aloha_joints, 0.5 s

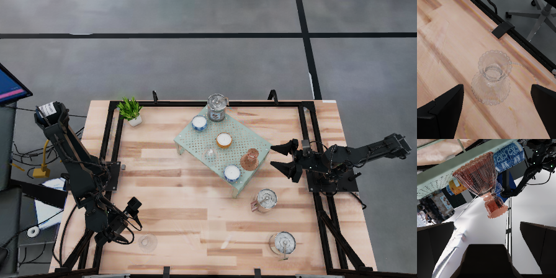R joints 16 11 5 5 28 28, 15 -214 228, 21 98 -2, -86 19 47, 80. L joints -61 62 29 -14 -15 -14, -233 277 120, -44 -53 -72, -77 64 -1, 59. Camera -312 11 1056, 43 0 -90, 1 -100 0
[-1.062, 1.084, 0.505, -0.244, -0.269, -0.236, 0.74, 0.280, 0.184, 0.081, 0.093, 0.494, 0.480, 1.00]

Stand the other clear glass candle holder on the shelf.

[-0.995, 1.318, 0.494, 0.023, -0.213, -0.182, 0.75, 0.280, 0.184, 0.081, 0.093, 0.494, 0.480, 1.00]
